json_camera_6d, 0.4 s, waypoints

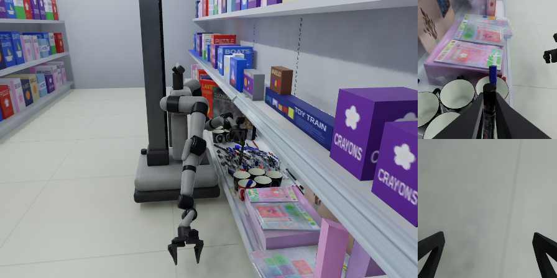R -88 492 1266, 12 87 -49, -92 -8 -38, 89. L 180 24 1677, 21 61 -77, -97 5 -23, 11. Base. Camera 850, 0 -94 -34
{"right": {"position": [-0.088, 0.492, 1.266], "rotation": [0.372, -0.495, -0.785, -0.920, -0.083, -0.383], "gripper": 0.089}, "left": {"position": [0.180, 0.024, 1.677], "rotation": [0.101, -0.793, -0.601, -0.973, 0.047, -0.225], "gripper": 0.011}, "base": [0.000, 0.000, 0.000]}

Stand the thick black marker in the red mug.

{"right": {"position": [-0.088, 0.492, 1.266], "rotation": [0.372, -0.495, -0.785, -0.920, -0.083, -0.383], "gripper": 0.089}, "left": {"position": [0.173, 0.028, 1.663], "rotation": [0.100, -0.795, -0.598, -0.975, 0.043, -0.220], "gripper": 0.000}, "base": [0.000, 0.000, 0.000]}
